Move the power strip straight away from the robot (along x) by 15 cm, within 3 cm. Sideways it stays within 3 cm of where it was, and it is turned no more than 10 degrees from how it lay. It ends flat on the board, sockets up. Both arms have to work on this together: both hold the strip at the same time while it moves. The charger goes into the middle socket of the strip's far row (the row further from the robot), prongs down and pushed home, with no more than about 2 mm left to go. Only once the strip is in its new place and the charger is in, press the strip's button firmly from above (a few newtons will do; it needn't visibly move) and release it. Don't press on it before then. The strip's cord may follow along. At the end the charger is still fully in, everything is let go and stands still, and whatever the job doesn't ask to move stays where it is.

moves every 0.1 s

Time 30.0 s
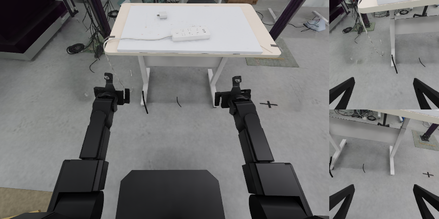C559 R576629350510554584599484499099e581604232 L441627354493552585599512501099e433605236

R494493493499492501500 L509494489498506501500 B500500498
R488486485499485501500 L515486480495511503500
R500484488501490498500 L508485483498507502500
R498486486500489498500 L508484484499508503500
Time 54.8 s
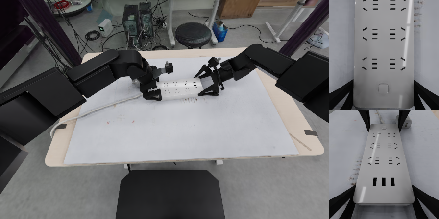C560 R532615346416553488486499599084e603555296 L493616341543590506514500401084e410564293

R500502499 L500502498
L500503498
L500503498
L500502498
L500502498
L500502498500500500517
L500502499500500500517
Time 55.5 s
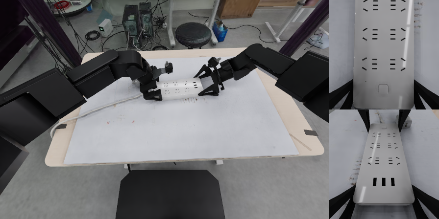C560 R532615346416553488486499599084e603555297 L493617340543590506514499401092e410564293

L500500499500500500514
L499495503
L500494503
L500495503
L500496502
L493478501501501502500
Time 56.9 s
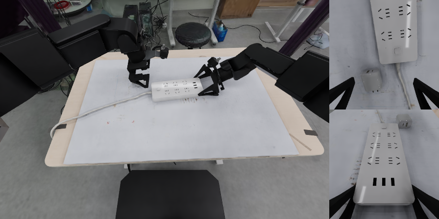C560 R532615346416554488485500599084e603555297 L480601348517598502501502400099e410543303

L485499518499502510500
L493500513499502507500
L493501511499502506500e512476511
L494500510500501505500e510473511
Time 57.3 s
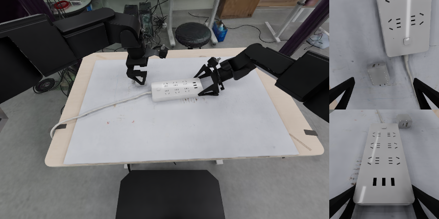C560 R532615346416554488485500599084e603555297 L476602352507600500496500400099e415537307

L491496512501501506500
L494499508500501504500
L495501507499501504500
L495500508499501504500e511483507
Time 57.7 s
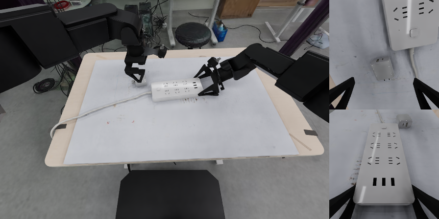C560 R532615346416554488485500599084e603555297 L474602354502600499494499400099e418533309

L496498508e509481506
L495495507502524502500
L498498502500547501500
L502497505499549500500
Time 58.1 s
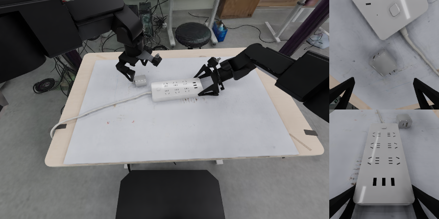C560 R532615346416554488485500599084e603555297 L471602357496600502450500413099e424527312

L510495504498549496500
L510499493495556497500
L500495489498571504500e525424506
L495486489500575508500e517435501
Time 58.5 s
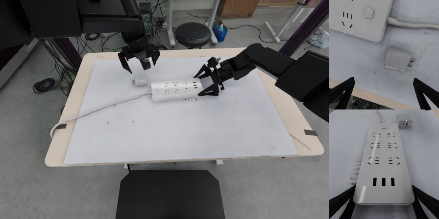C560 R532615346416554488485500599084e603555297 L475601360504600503404505472099e430514314

L492496483498563508500
L494509485498555504500
L492507490498552503500e488500497
L491498498500551502500e483504496
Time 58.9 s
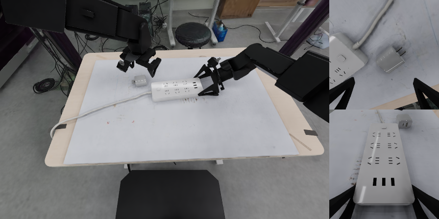C560 R532615346416554488485500599084e603555297 L476602356499600500419499559099e432505314

L493499501499549499500
L493501503500549500500
L492502506501548501500e496513501
L492501507501525502500e495513500
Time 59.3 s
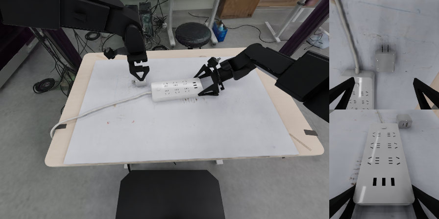C560 R532615346416554488485500599084e603555297 L474601355499600501480499598099e429506313

L501503505499500497500
L499502501
L498502501
L499502500
L499502500
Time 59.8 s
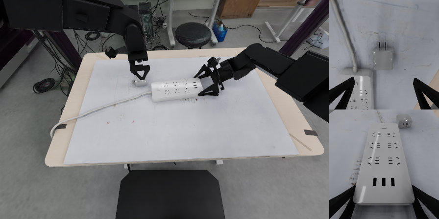C560 R532615346416554488485500599084e603555297 L474601356499600501480499598099e429508313

L500502499
hold
hold
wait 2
L499513500
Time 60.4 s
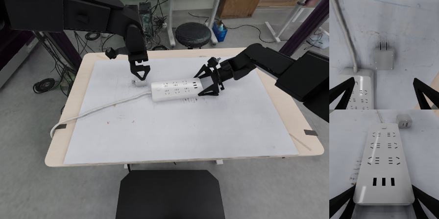C560 R532615346416554488485500599084e603555297 L474602356500600500479500598099e429510313

L498523500500499500500
L496527498500498501500e493529500
L496516499e489524498
L502511499
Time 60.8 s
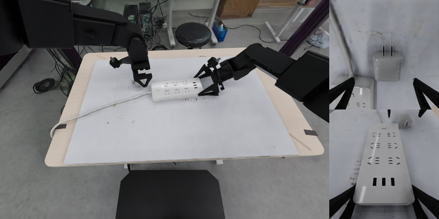C560 R532615346416554488485500599084e603555297 L475610355501600499478502598099e427518314

L494508504
L494508505
L495511501e495514498
L496510500e495514498
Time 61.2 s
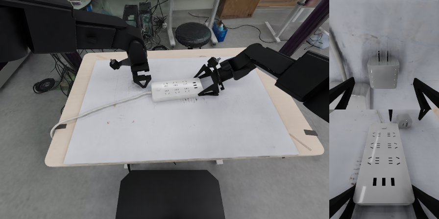C560 R532615346416554488485500599084e603555297 L474614356500600500478500597099e427521313

L498509499
L494507502
L494506503
L495506502501499501500
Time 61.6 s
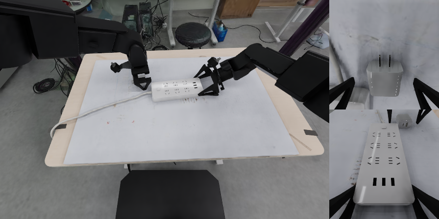C560 R532615346416554488485500599084e603555297 L474616355501600499477501597099e427524313

L496503501
L497501501
L497500501
L497500501
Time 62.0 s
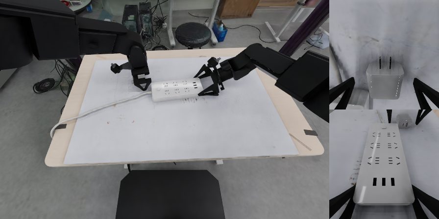C560 R532615346416554488485500599084e603555297 L473617355501600499476501597099e427524313

L497500501
L498500500
hold
hold
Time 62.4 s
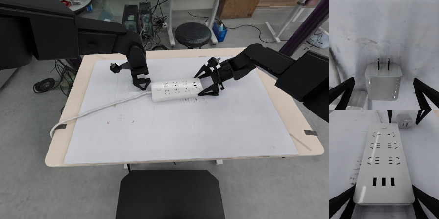C560 R532615346416554488485500599084e603555297 L473617356500600500476500597099e426524313

hold
hold
hold
L500500500500500500460
L500499500500500500460
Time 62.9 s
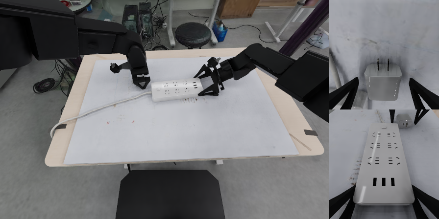C560 R532615346416554488485500599084e603555297 L473617356500600500476500597075e426524313

L500499500500500500460
L500500500500500500460
L501499500500501500460
L501499500500500500460
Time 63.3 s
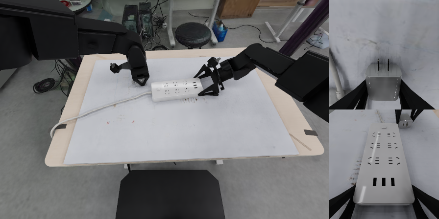C560 R532615346416554488485500599084e603555297 L473617356500600500476500597047e426524313

L501499501500500500460
L501500500500501500460
L493491499500492500490
L485483498500484500490
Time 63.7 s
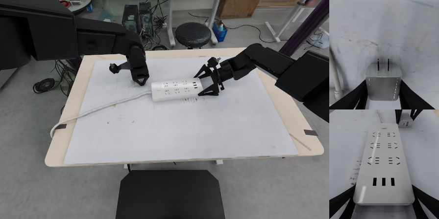C560 R532615346416554488485500599084e603555297 L471616355498600500468499595047e425524313

L488486497499468498490
L497489502501455498490
L508494497501455498490
L513500491499456497490
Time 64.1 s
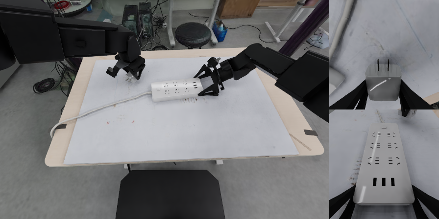C560 R532615346416554488485500599084e603555297 L465611358497600503415496552047e418525310

L512505489498456496490
L511504492498455497490
L514500494499455497490
L516500496500455497490
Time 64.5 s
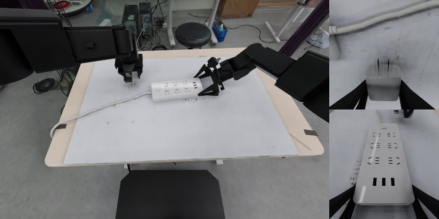C560 R532615346416554488485500599084e603555297 L464612356497600502402497482047e419532309

L514502496499454496490
L512504497499453496490
L509504499499451496490
L511504498498450494490
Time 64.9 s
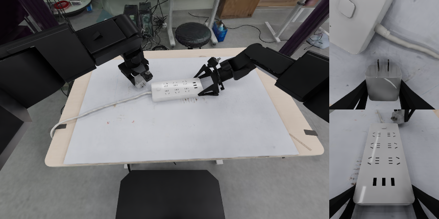C560 R532615346416554488485500599084e603555297 L469615353500600501427501431047e422545308

L493498508501457502490e495504497
L492495504497461498490e492499497
L484498507498469502490
L477504506498478504490
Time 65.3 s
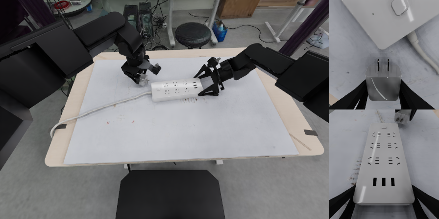C560 R532615346416554488485500599084e603555297 L470613355502600502457503410047e421545308

L484510501497483501490e493493499
L493513498498484501490e496496500
L494509499499490503490
L497502501500495500490
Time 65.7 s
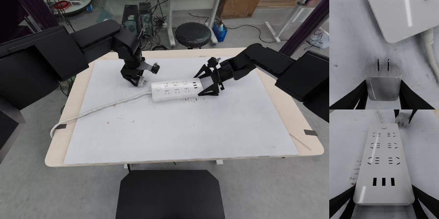C560 R532615346416554488485500599084e603555297 L468617355500600500474500403047e419544307

L498501500
hold
hold
hold
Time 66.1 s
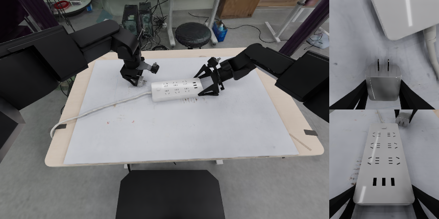C560 R532615346416554488485500599084e603555297 L467617355500600501475501403047e419544307

L500500500499499500522
L499500500499499500522
L499501500500500500520
hold
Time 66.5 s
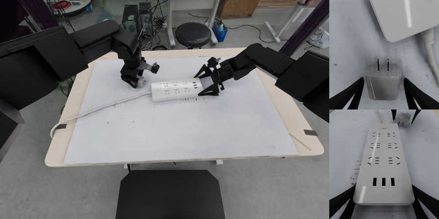C560 R532615346416554488485500599084e603555297 L468617355501600500475500403067e419544307

hold
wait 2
L500501500498500492500
L502500500496501484500
L497499503495498482500
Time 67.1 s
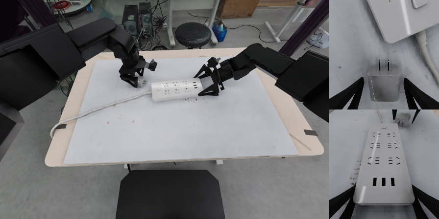C560 R532615346416554488485500599084e603555297 L469616355515599496473501404067e418545306

L497503500494498482500
L498504499494498482500
L500503498494498481500e495496499
L499502499495498482500e496490501
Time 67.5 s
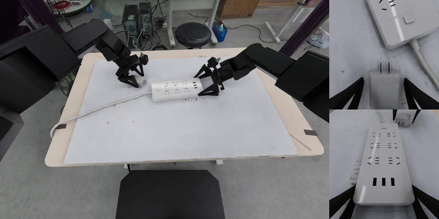C560 R532615346416554488485500599084e603555297 L471616354545588488475500403067e415546305

L492503500496500487500
L496496505496499484500
L499496504496499483500
L498498503496500484500
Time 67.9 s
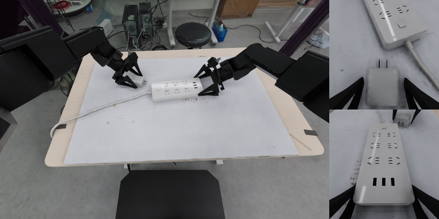C560 R532615346416554488485500599084e603555297 L470616354567572483475500403067e416543306

L498500502496500484500
L498500504496499485500
L502501503496500485500
L504502502498501492500
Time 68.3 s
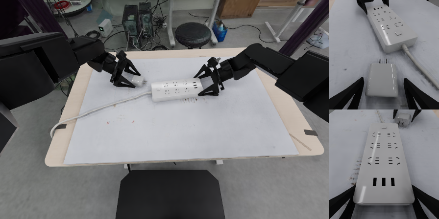C560 R532615346416554488485500599084e603555297 L468615354583552480477500403067e420543308

L502504502
L502501500
L503500500
L504499500
L505499500
L504500500
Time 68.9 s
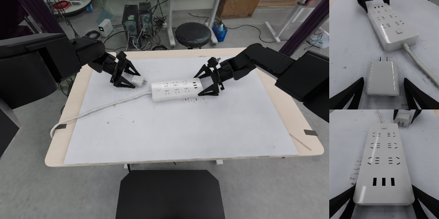C560 R532615346416554488485500599084e603555297 L468616355583552480477500403067e421544308

L504499500
L502500500
hold
hold
